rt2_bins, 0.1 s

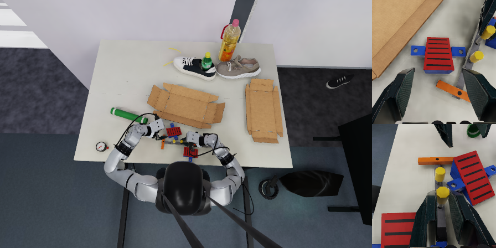R 241 21 55, 3 88 -47, 100 -4 0, 13. L 288 116 71, 25 -66 -71, -93 -37 1, 59. Camera 14 4 1000, 33 0 -95, 6 -100 2

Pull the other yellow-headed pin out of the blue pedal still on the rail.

0 128 128 127 128 128 128 255 128 128 128 128 128 128 67
